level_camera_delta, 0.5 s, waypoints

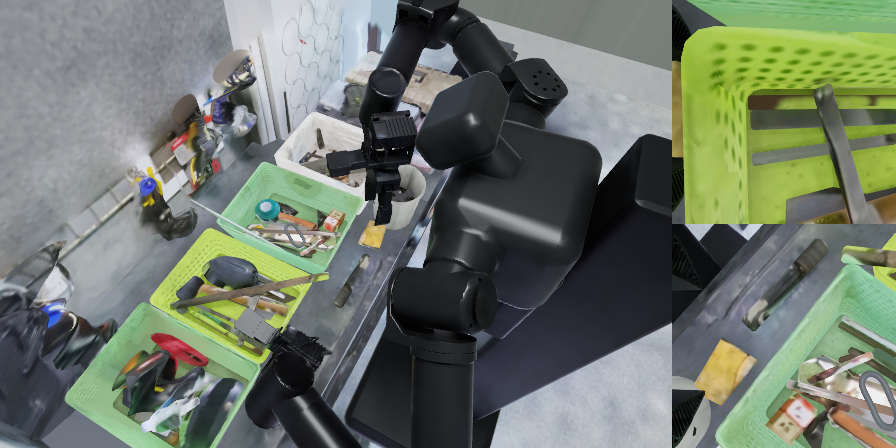R 97 812 573, -4 100 -6, -22 4 98, 75. L -133 991 257, -25 96 14, 50 0 87, 73. Camera 998, 0 83 55, 100 0 0

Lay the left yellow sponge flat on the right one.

R560482616496569499503 L508477497500500500459
